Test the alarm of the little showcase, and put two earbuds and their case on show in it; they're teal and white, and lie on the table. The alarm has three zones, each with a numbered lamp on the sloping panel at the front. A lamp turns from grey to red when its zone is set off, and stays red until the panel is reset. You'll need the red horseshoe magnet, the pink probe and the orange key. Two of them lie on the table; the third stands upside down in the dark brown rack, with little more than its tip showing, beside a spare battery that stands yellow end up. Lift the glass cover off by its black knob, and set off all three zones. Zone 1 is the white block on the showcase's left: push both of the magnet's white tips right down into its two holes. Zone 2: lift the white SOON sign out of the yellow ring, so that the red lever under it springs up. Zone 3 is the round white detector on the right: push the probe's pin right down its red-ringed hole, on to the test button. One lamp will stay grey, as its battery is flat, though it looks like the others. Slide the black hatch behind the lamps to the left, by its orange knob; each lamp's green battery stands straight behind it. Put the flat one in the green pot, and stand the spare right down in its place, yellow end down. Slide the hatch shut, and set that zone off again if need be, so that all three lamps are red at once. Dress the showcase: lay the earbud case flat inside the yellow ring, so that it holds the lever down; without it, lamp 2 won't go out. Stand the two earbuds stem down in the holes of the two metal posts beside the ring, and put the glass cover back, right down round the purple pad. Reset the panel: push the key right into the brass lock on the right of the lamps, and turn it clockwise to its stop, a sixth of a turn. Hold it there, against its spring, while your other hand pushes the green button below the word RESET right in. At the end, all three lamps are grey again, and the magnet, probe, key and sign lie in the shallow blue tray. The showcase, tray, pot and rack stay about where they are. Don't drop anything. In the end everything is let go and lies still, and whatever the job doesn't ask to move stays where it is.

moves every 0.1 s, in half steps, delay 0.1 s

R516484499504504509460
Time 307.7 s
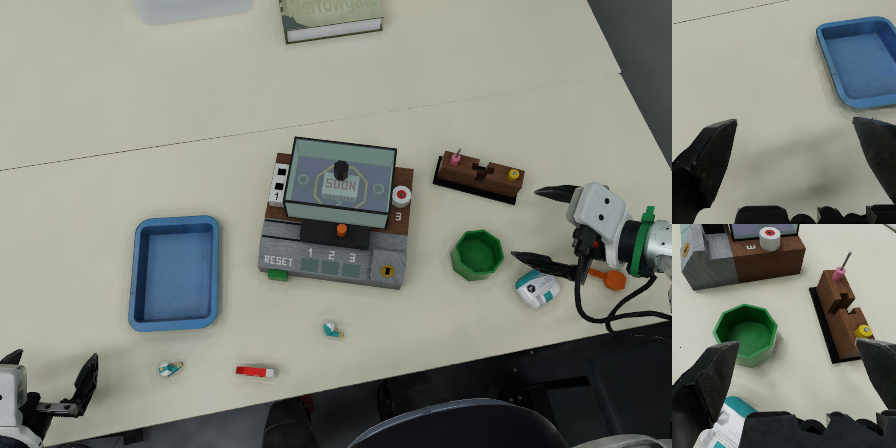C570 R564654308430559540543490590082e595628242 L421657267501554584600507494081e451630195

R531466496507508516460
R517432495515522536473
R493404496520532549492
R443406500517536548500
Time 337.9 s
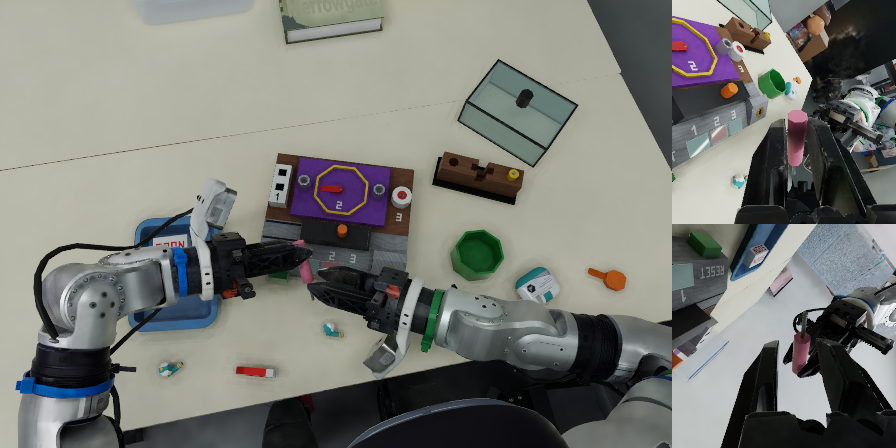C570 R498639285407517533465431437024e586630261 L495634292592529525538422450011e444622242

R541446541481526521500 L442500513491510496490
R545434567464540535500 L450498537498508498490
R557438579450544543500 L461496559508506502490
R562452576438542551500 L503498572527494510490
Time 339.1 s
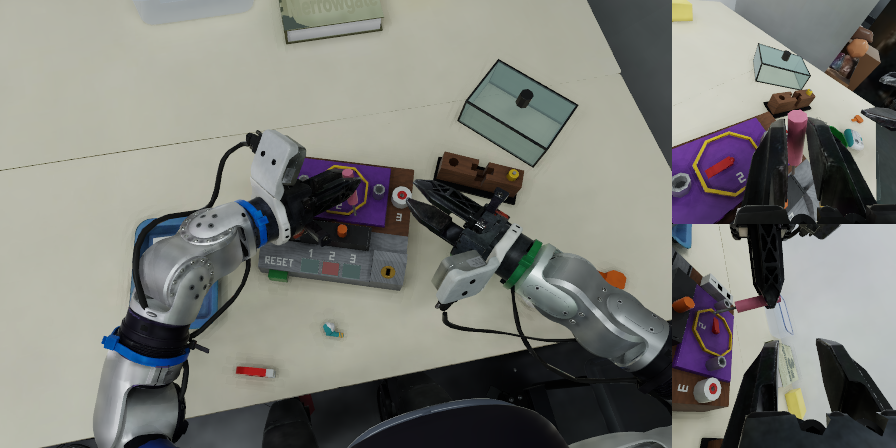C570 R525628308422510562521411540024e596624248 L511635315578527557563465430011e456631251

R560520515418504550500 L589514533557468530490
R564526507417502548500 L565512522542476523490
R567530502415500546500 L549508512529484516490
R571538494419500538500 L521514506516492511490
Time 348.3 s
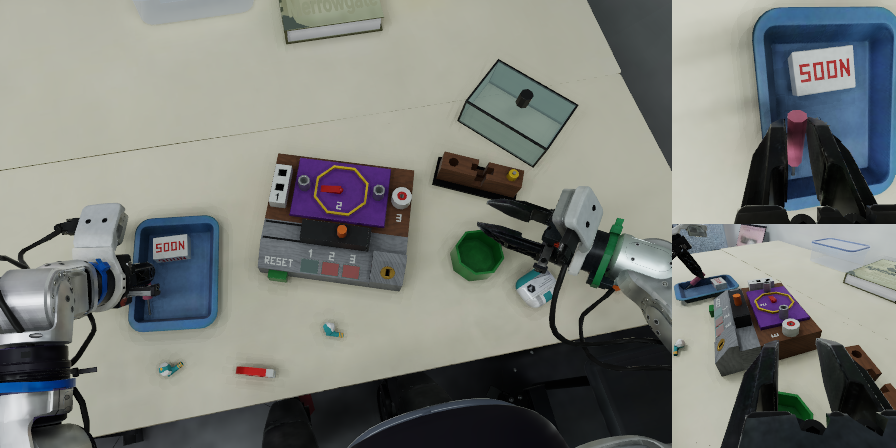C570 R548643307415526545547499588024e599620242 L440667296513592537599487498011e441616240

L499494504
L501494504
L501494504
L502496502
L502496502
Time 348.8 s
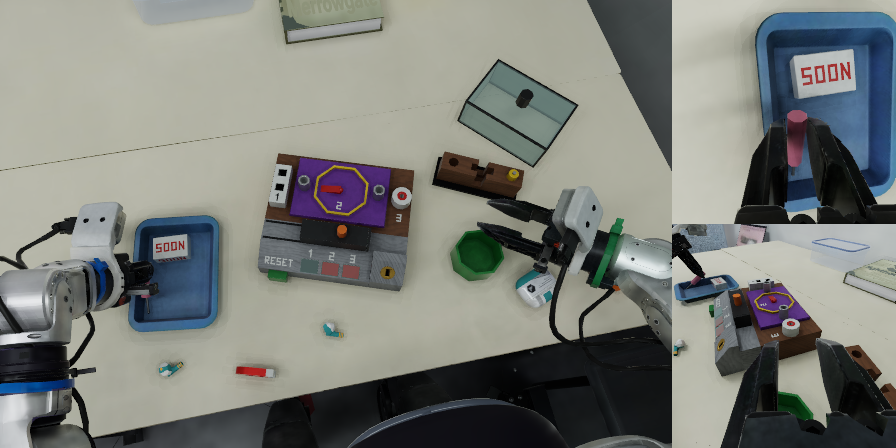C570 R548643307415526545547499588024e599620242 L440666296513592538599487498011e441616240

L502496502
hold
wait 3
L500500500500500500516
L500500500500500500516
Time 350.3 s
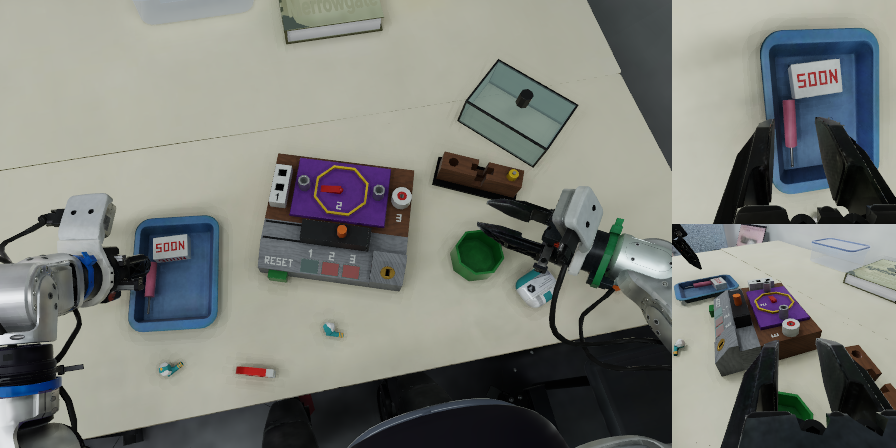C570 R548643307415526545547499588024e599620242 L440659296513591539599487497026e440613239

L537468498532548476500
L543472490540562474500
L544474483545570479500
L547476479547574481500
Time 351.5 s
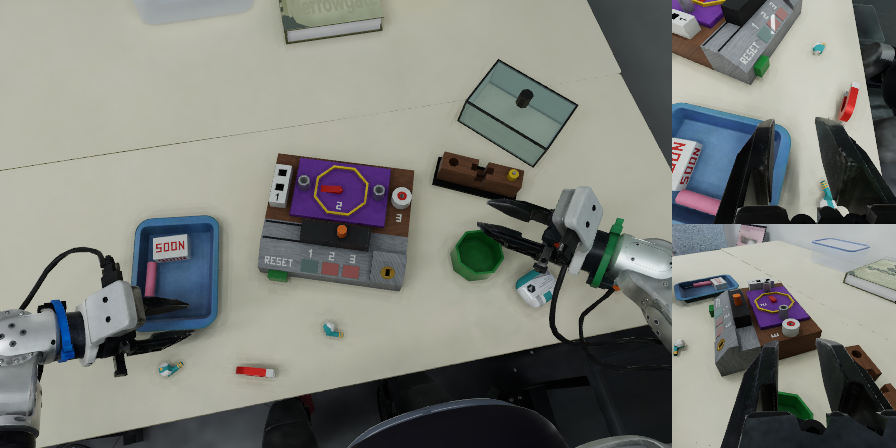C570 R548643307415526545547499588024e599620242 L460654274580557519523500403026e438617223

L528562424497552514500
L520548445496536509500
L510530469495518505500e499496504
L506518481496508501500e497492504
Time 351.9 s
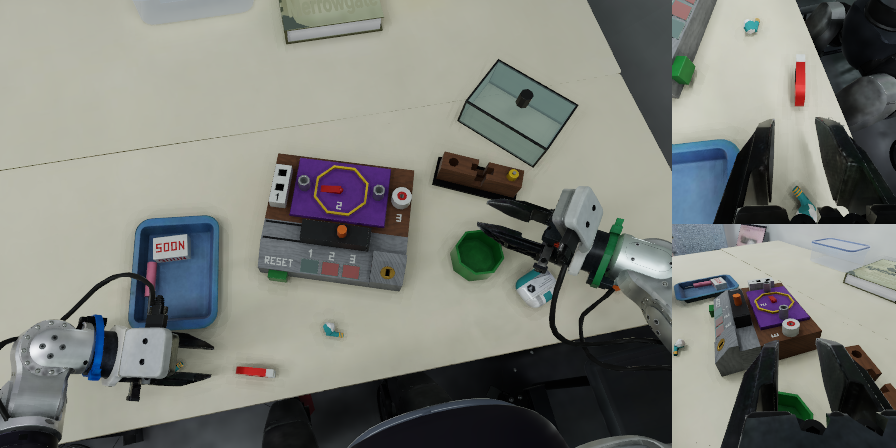C570 R548643307415526545547499588024e599620242 L465663264577564496493503400026e439620223

L502510488
L502506492
L501502494
L499502496
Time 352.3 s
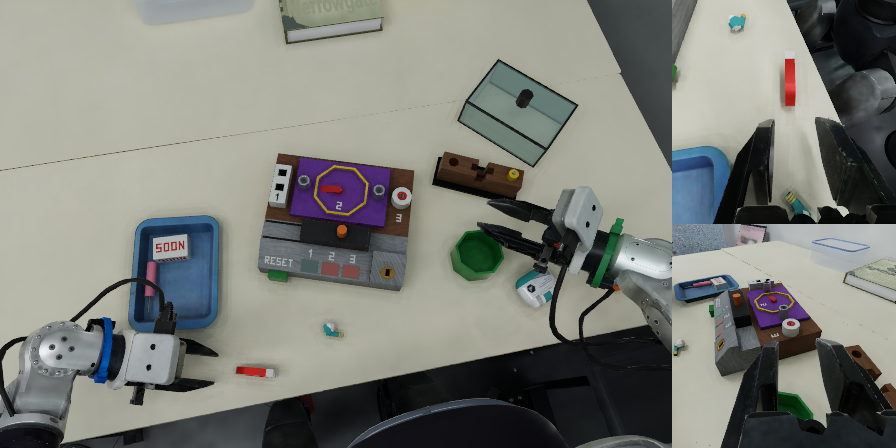C570 R548643307415526545547499588024e599620242 L465664263576564493490502401026e438619224

L501502496
L501502496
L501502496
hold
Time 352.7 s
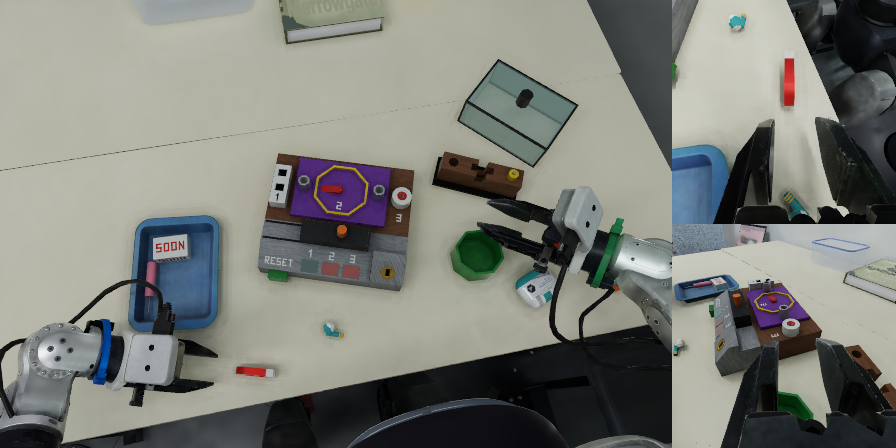C570 R548643307415526545547499588024e599620242 L465664262577564494491501400026e438619224

hold
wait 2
L514510501
L526520503
L534528503
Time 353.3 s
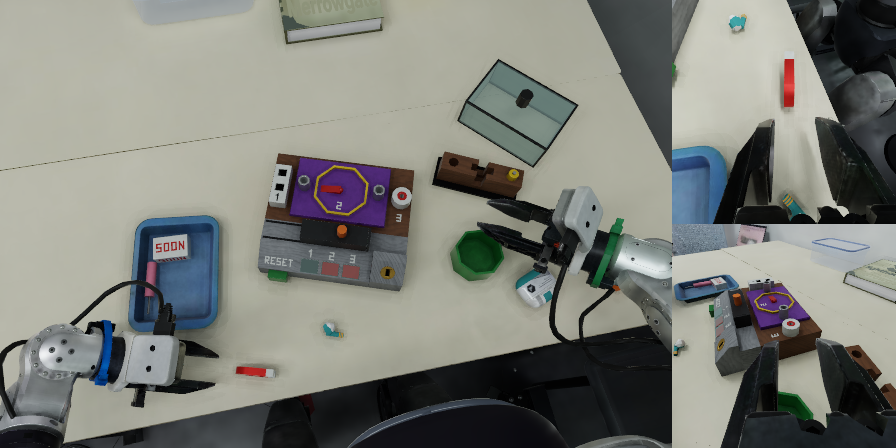C570 R548643307415526545547499588024e599620242 L466665262577563494492501400026e438619224

L537532499500504500500
L531528498
L527524497
L517518497e501498506
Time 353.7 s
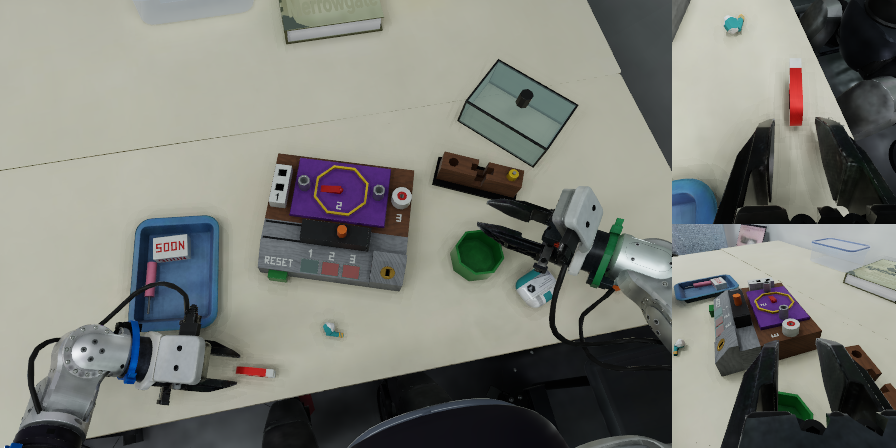C570 R548643307415526545547499588024e599620242 L471669263578563494491501400026e439622224

L513514497e499494506
L507508495
L504502499
hold
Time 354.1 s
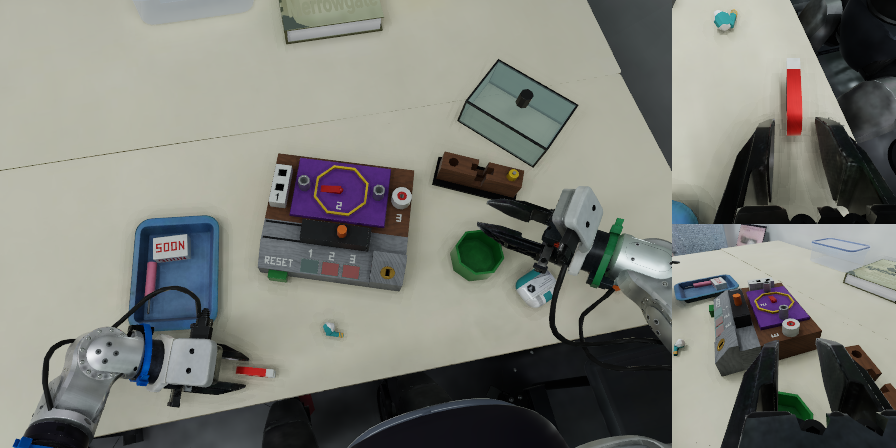C570 R548643307415526545547499588024e599620242 L473672262577563493490500400026e439622225

L502496502
L501496504
L501496504
hold
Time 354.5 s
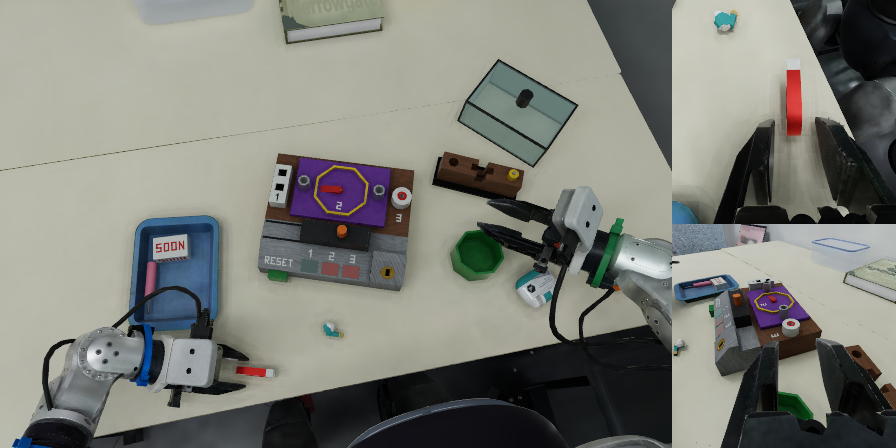C570 R548643307415526545547499588024e599620242 L474671262577563493490501400026e439621225

hold
hold
L500500500500500500474
L500500500500500500474
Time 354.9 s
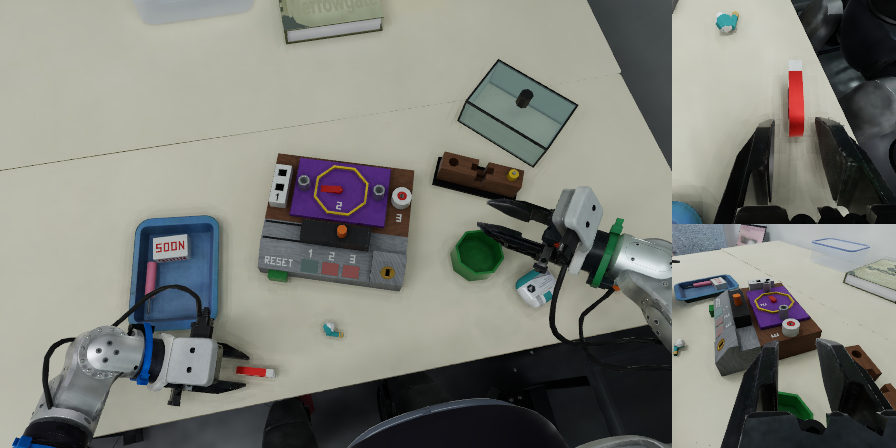C570 R548643307415526545547499588024e599620242 L474671262577563493490501401020e439621225

L500500500500500500486
L500500500500500500492
L500500500500500500492
L500500500500500500492
L500490500
L500480500
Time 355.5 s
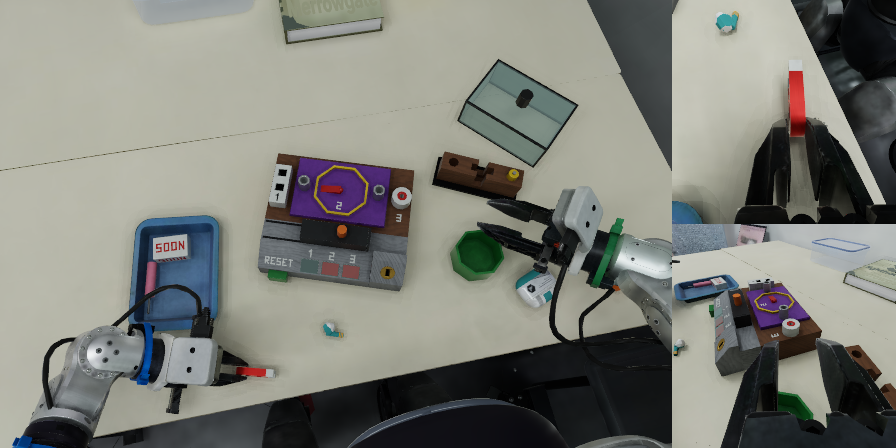C570 R548643307415526545547499588024e599620242 L474671262577563493490501401009e439621225

L502464509507506504492
L507454518516510510492
L512442541532524521492
L516436559546536532492
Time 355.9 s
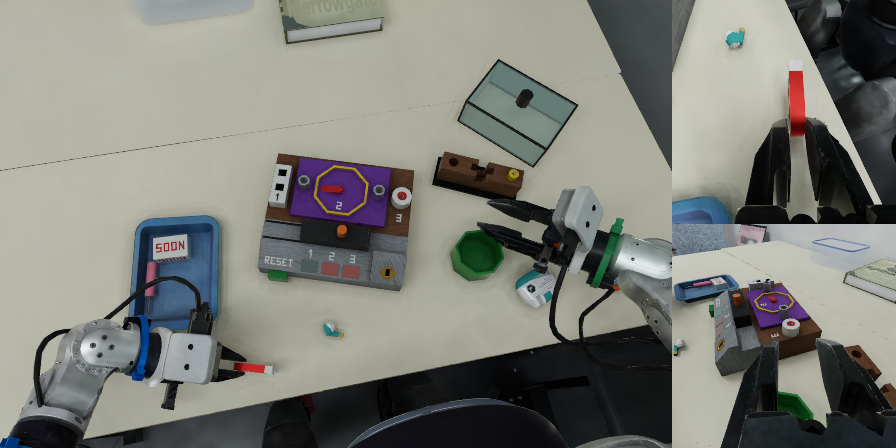C570 R548643307415526545547499588024e599620242 L474665264574567493486506401009e438617226

L517438577555546542492
L514444582556546546492
L514452591555546548492
L513456593555546548492
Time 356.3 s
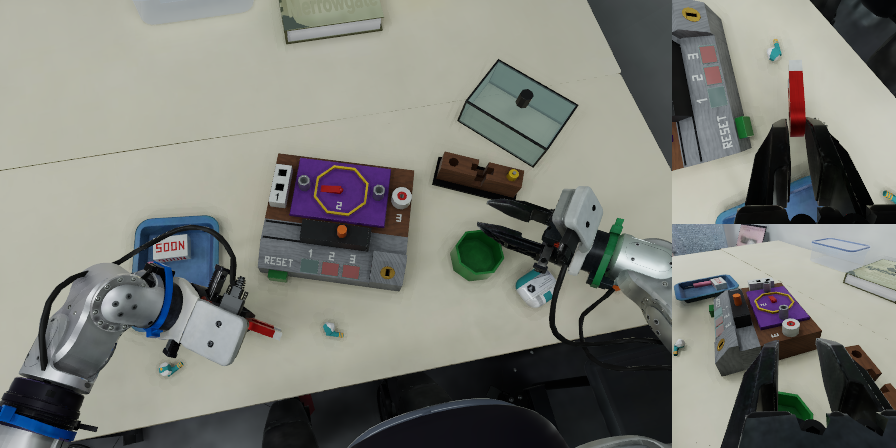C570 R548643307415526545547499588024e599620242 L477654277556583500456530415009e439613234

L510460598555546548492
L506466599555544550492
L506470599555544550492e536472571
L506472599555546552492e540468565
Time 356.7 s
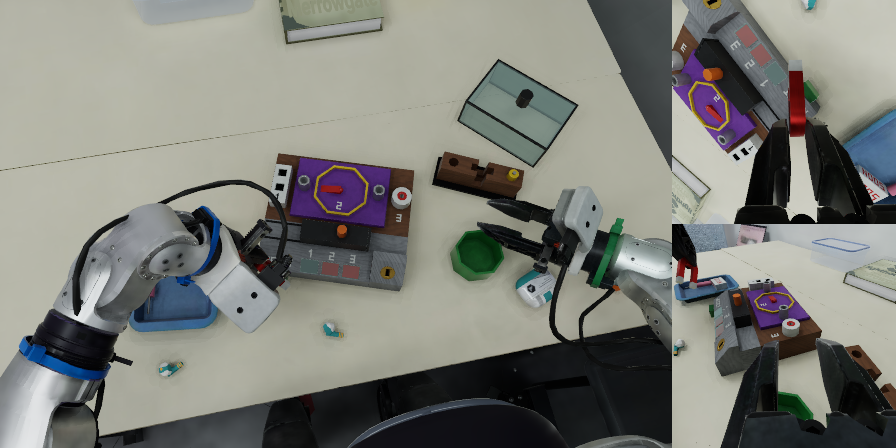C570 R548643307415526545547499588024e599620242 L481646294534592517426538444009e444611247

L506478599553546552492
L509486596551548549492
L501488592549544547492
L500490588548544547492
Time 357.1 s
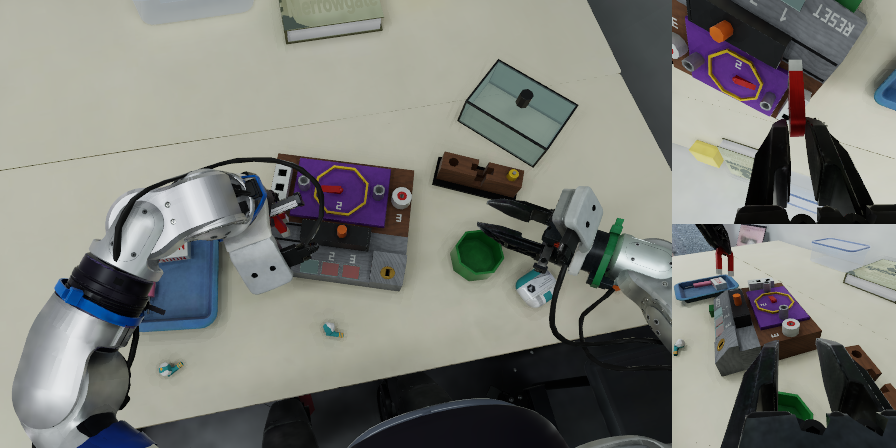C570 R548643307415526545547499588024e599620242 L484643311517590539406526480009e451607257

L500496578544540544492
L498500569541536541492
L496502550530526531492
L497498536524518523492
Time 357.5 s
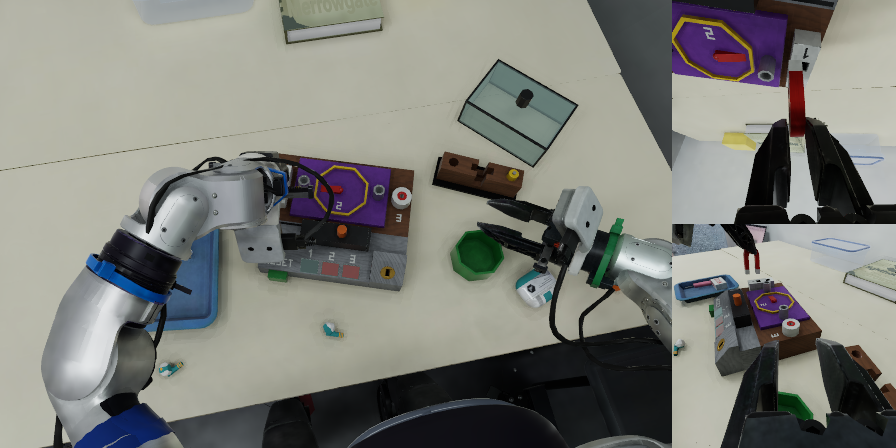C570 R548643307415526545547499588024e599620242 L484644322509582556400506507009e455606261

L499500522514510513492
L503504515509504506492
L504504509506502501492
L502498509
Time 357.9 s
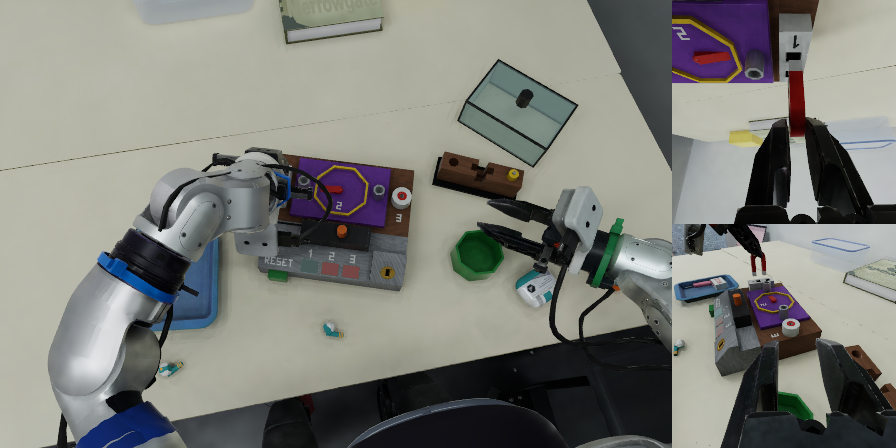C570 R548643307415526545547499588024e599620242 L484646325507579561401499513009e456607262

L504492509
L500492508
L500492508
L500492508
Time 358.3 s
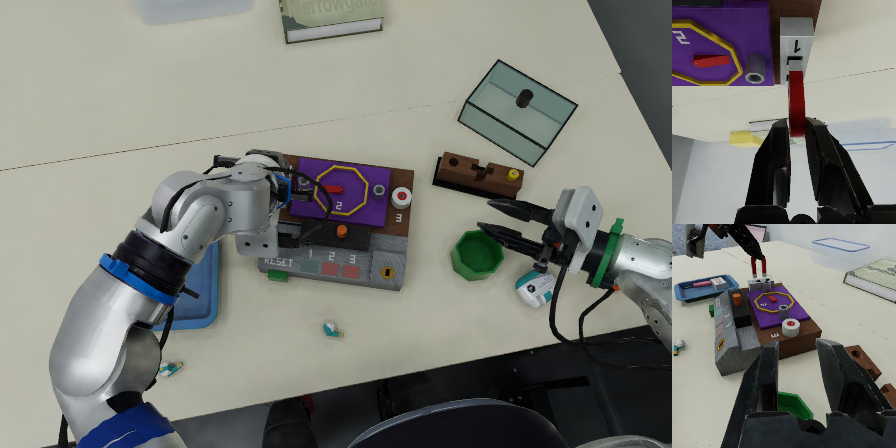C570 R548643307415526545547499588024e599620242 L484646325508579561401499513009e456607262

L501492506
L501492504
L501494504
L502494502
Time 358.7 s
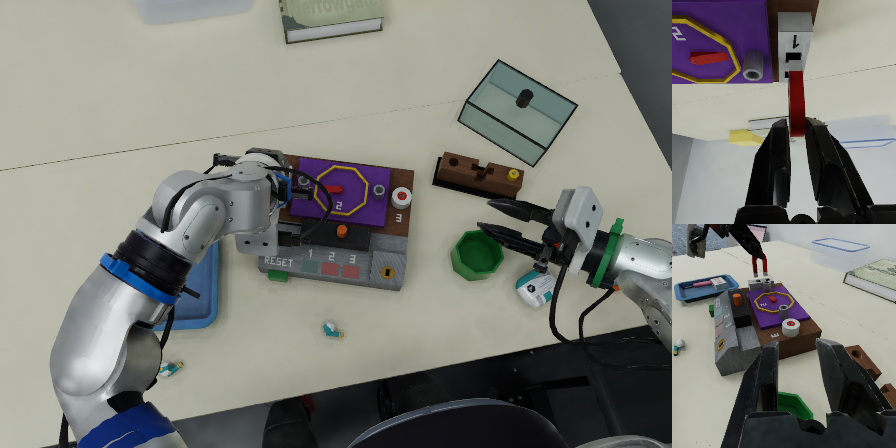C570 R548643307415526545547499588024e599620242 L484646325507578562401498513009e456607262

L502496502
hold
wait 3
L502502502498504500492
L502504502498506498492
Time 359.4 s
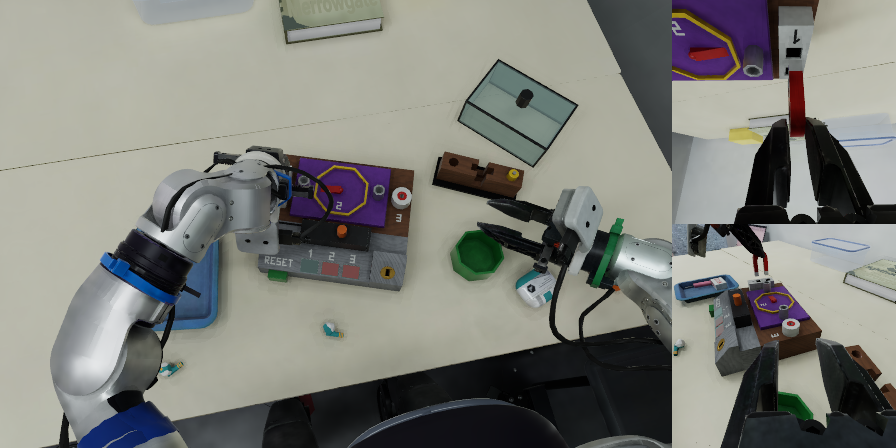C570 R548643307415526545547499588024e599620242 L484645326507578563401499514009e456607262

L498512502
L494518499
L492518498
L494518499
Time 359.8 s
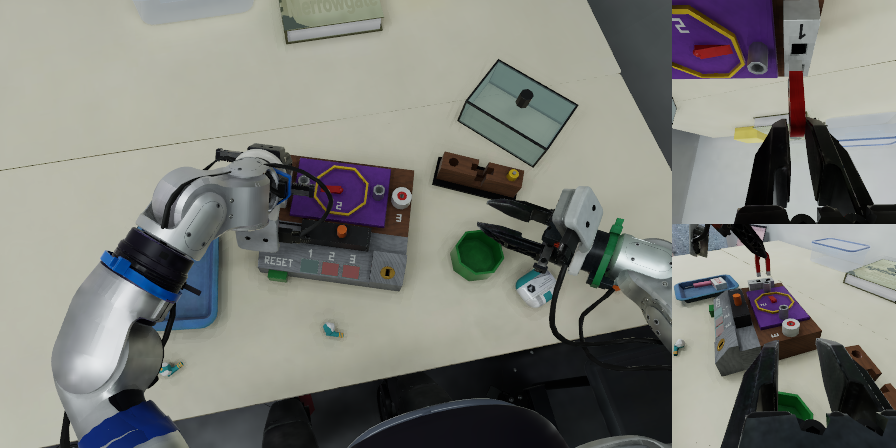C570 R548643307415526545547499588024e599620242 L485645327510577563401500516009e457607262

L494516499
L495518497
L495518497
L496518497
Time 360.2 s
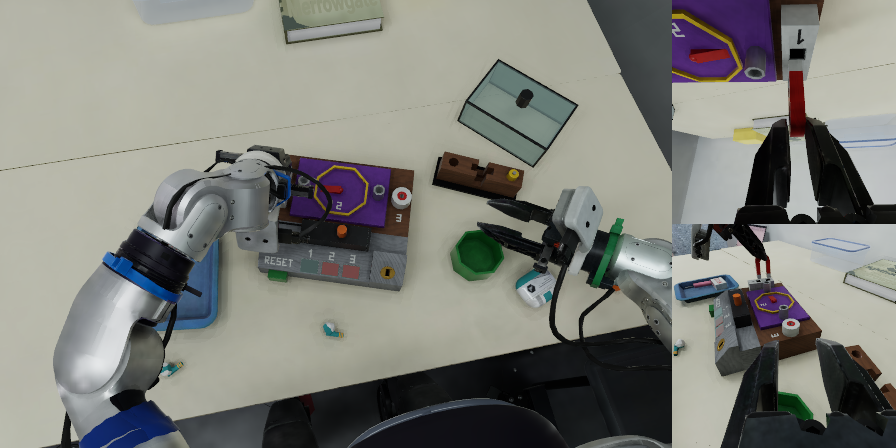C570 R548643307415526545547499588024e599620242 L485647327510577563401500516009e457607262

L497518495
L497522495
L496524497
L496524497
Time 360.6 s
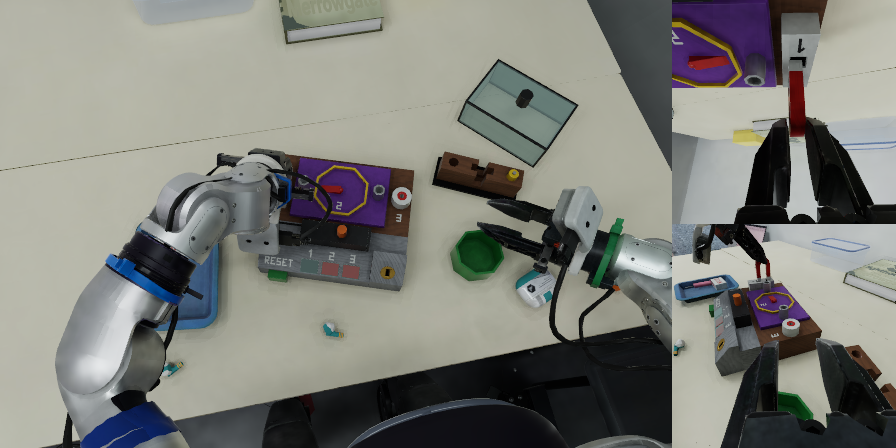C570 R548643307415526545547499588024e599620242 L485648327510577563401500516009e457608262

L500500500500500500492
hold
L499502496
hold
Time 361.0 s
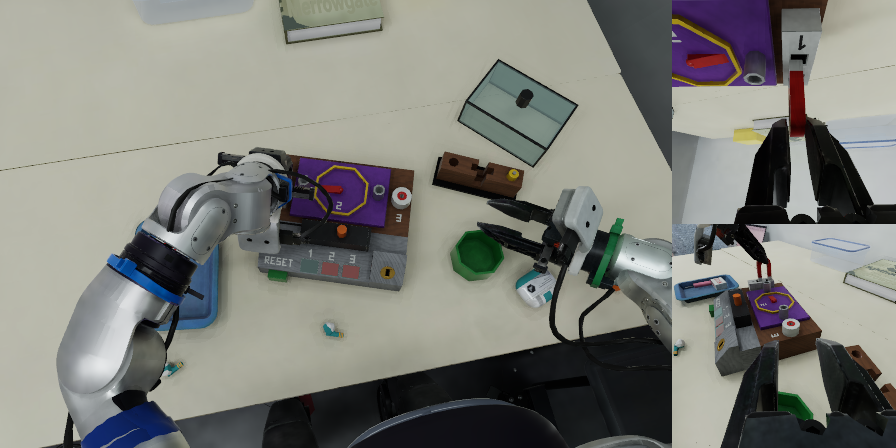C570 R548643307415526545547499588024e599620242 L485648327510577563401499516009e457608262

hold
hold
hold
L497502493
L494502491496500501492
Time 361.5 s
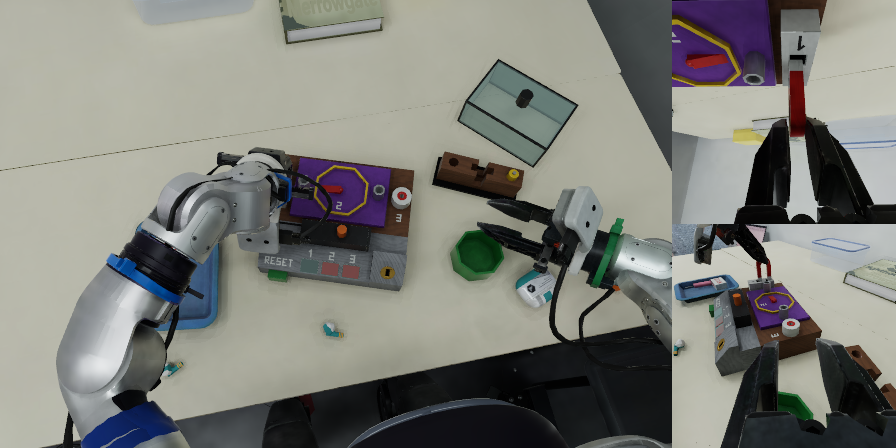C570 R548643307415526545547499588024e599620242 L485648327510577563401500516009e457608262

L494502491
L491504492
L491504494
L493506493
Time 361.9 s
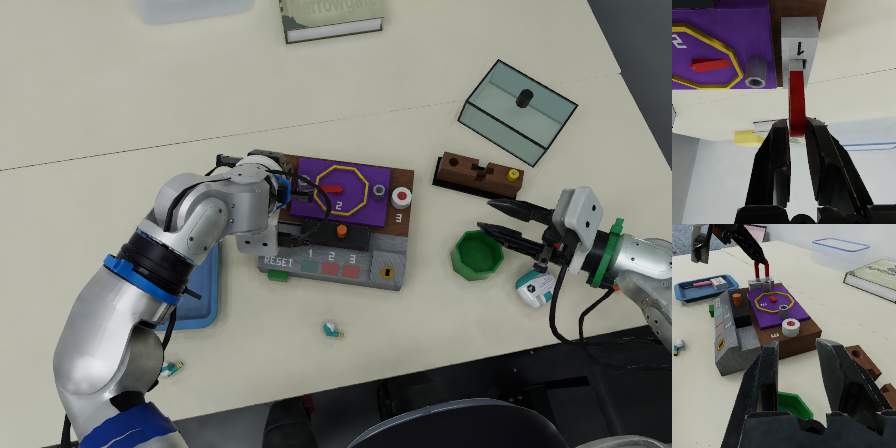C570 R548643307415526545547499588024e599620242 L484648326510578562401500517009e456608262

L495506495
L496508497
L496510499
L496512501
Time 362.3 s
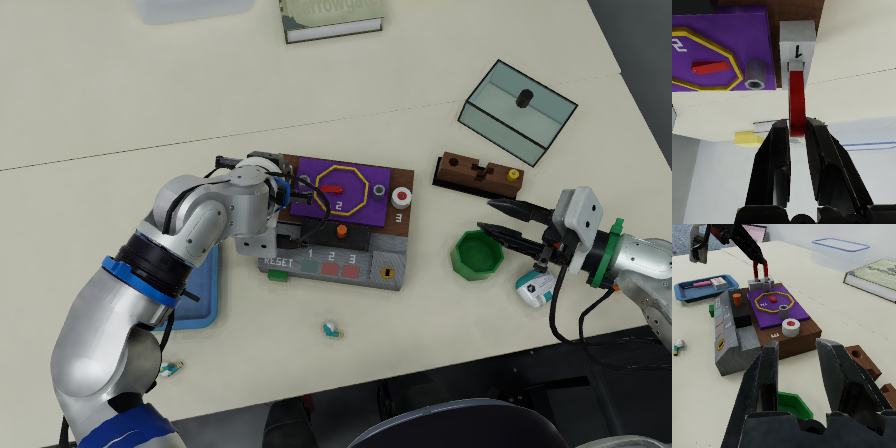C570 R548643307415526545547499588024e599620242 L484648325510578562401499517009e456608261

L496518501
L496524499
L496526497
L497528495
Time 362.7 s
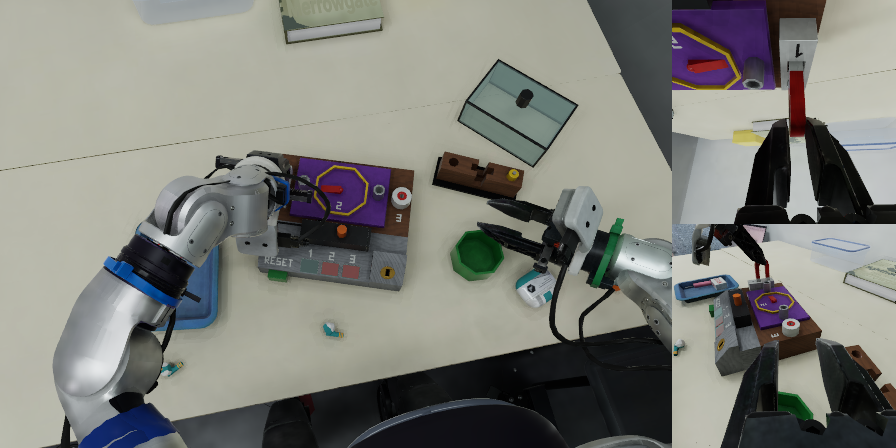C570 R548643307415526545547499588024e599620242 L484649326510577563401500516009e456609261

L497528495
L497528495
L497522495
L495516495
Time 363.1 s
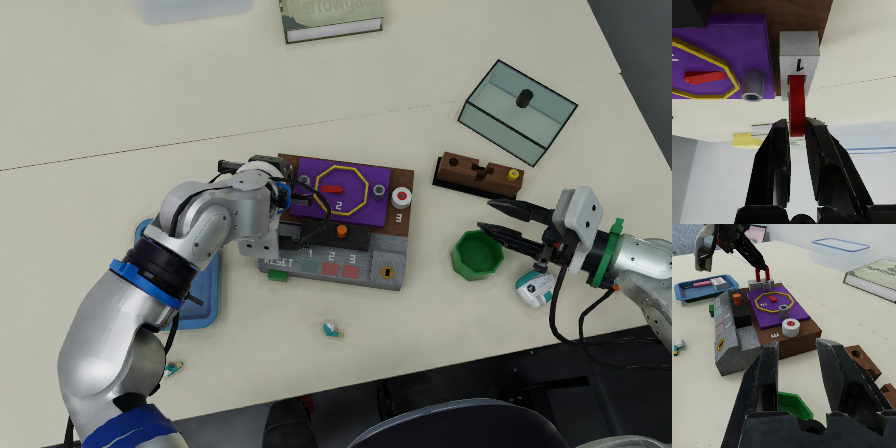C570 R548643307415526545547499588024e599620242 L484652326510577563401500516009e456610261

L497514495
L495514495
L497514495
L497512495
L497510495
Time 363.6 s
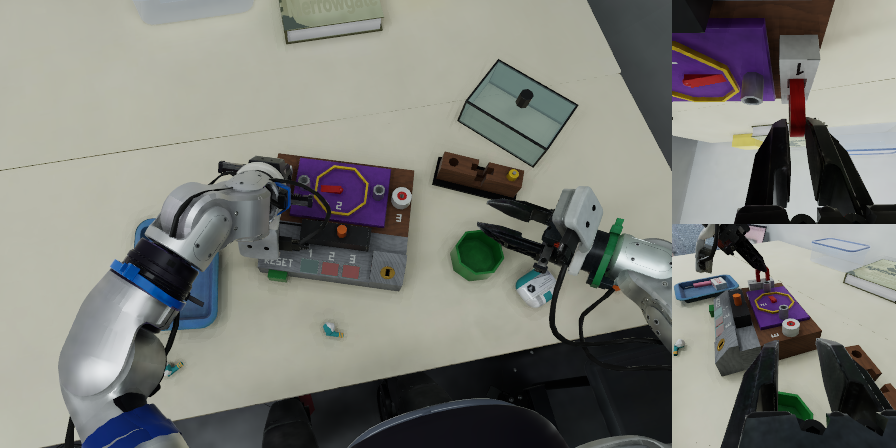C570 R548643307415526545547499588024e599620242 L484652326510577563401500516009e456610261

L497510495
L497510493
L500500500500500500492
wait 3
R498500500500500500506 L498500500500500500516
R498500500500500500506 L498500500500500500516
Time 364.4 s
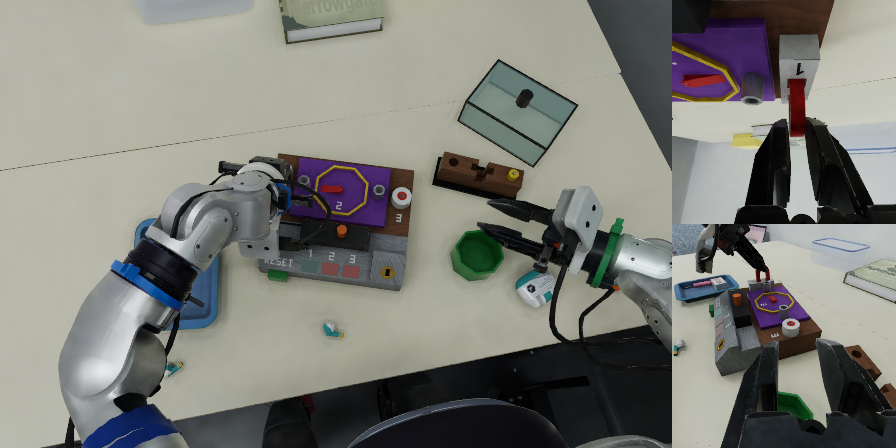C570 R548643307415526545547499588025e599620242 L484652326510577563401500516010e456610261

L498498500500500500513
R496500499 L500492502
R474504499500490500500 L500484498
R449510498500482500500 L499476494
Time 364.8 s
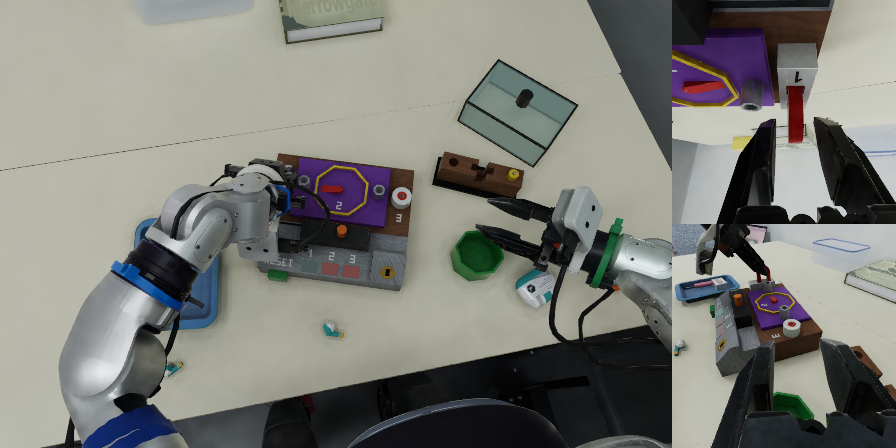C570 R547643307414526545546498589029e598621243 L484653326510578562401500516024e456610261

R406524493499470496500 L501462486500498498500
R379540485494460491500 L502454480501498494500
R367548483491460486500 L506456473498484479500
R373554482489462483500 L509460467496470462500
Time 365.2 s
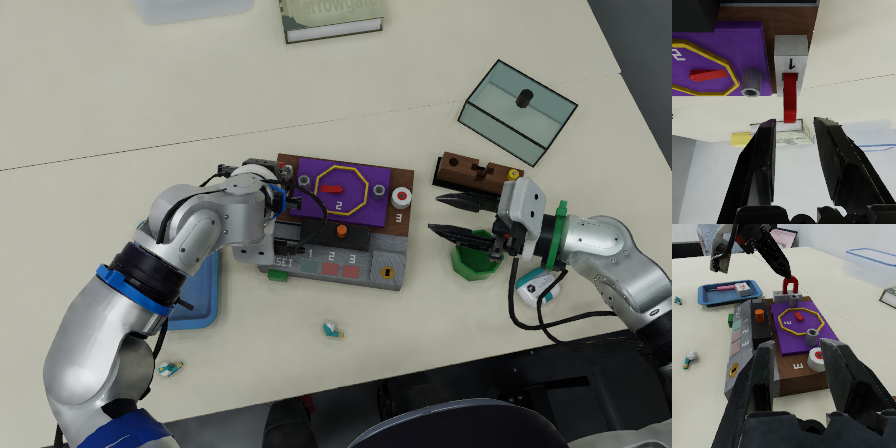C570 R529643307407525528528496596029e594626252 L483648323509578562401500514024e453609259

R411552486491476484500 L512468462490456441500
R441542490493484486500 L507470458486450428500
R475526495496494491500 L504472460484448419500
R488512498 L504474462485448415500
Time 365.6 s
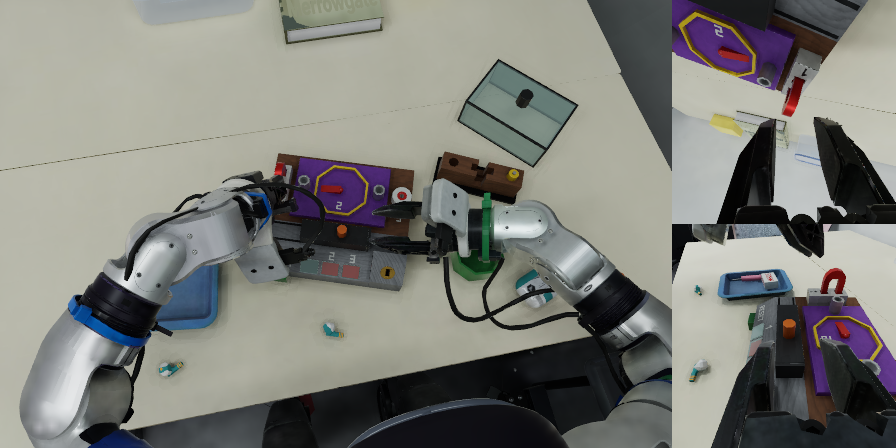C570 R514650305406533513513499599029e586630261 L482645316517578560406531487024e448613253

R498504500 L503478466485448413500
L499478467485450413500
L496480469483452413500
L494480470483454413500
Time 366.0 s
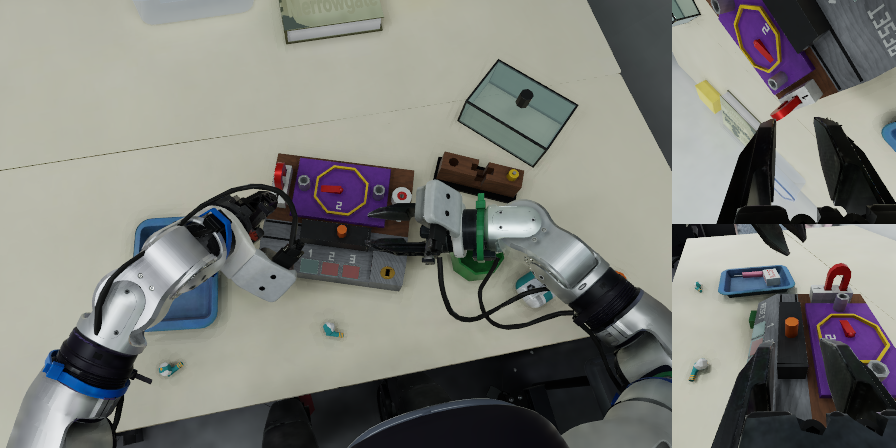C570 R513651305407534512513499599029e585631262 L482645310533573559434563459024e444619243

L494482470481456412500
L490482471481458412500e501540435
L486484470479458412500e505540436
L484484470479458412500
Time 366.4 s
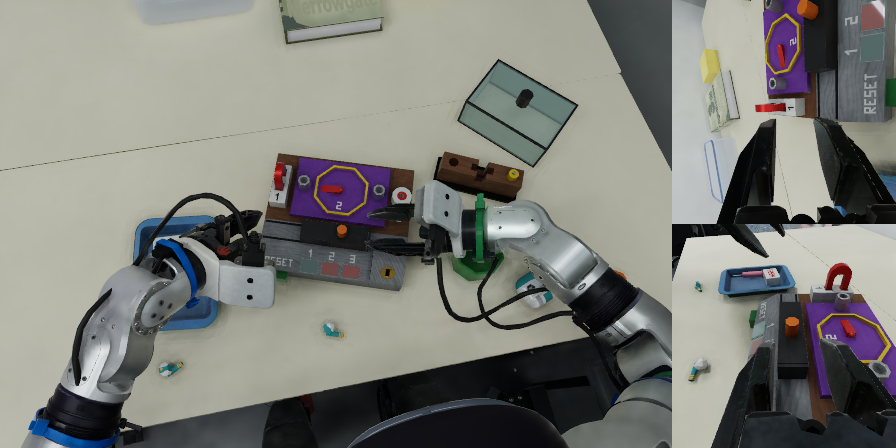C570 R513651305407534512513499599029e585631262 L480645303552558563494576435024e442626230

L482484468477460414500
L483486466473462413500
L479486463471462414500
L478486461468462416500
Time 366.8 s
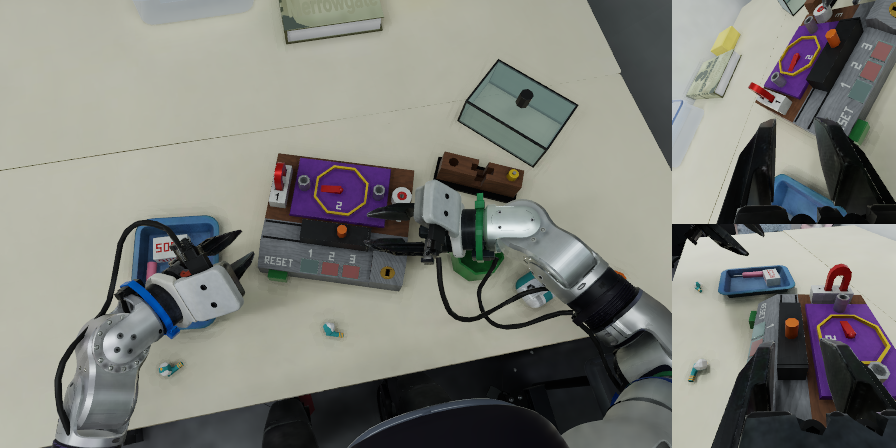C570 R513651305407534512513499599029e585631262 L476645297560540569546554429024e444632219

L476486458469466422500
L474486458468470428500
L481486465476480446500
L489488475483488462500
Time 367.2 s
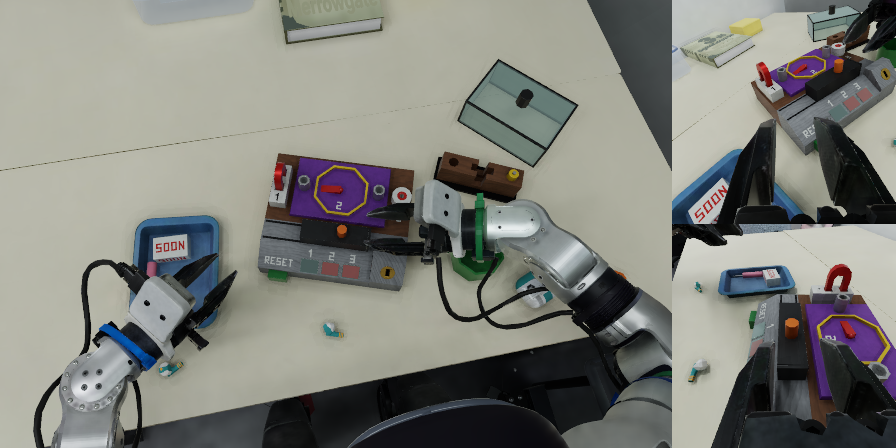C570 R513651305407534512513499599029e585631262 L471644290559528576576514436024e447634210

L499492485492496480500
L502496490496500489500
L506500491
L506502493
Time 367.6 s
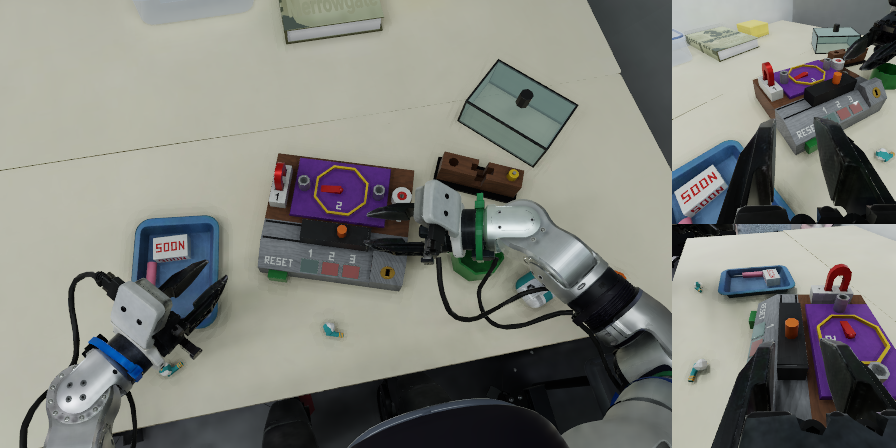C570 R513651305407534512513499599029e585631262 L469643289558525577579502439024e447634207

L506502493
L506502493
L505502495
L505498497
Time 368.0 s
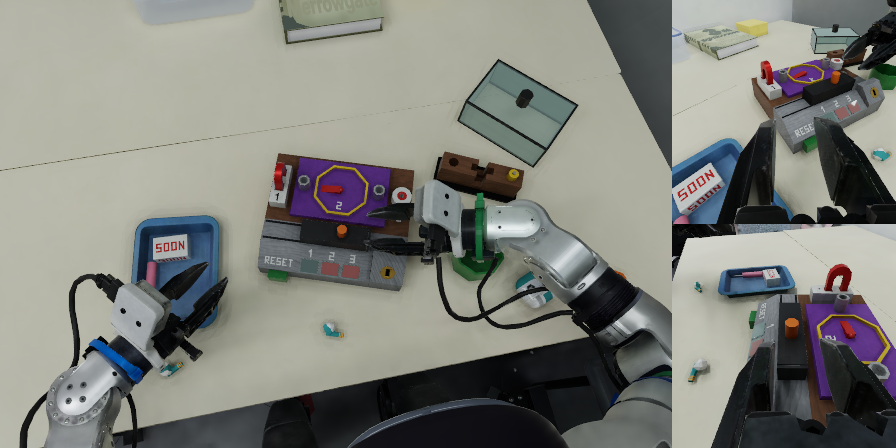C570 R513651305407534512513499599029e585631262 L469643288559525577579501439024e448634207

L504498499
hold
hold
hold
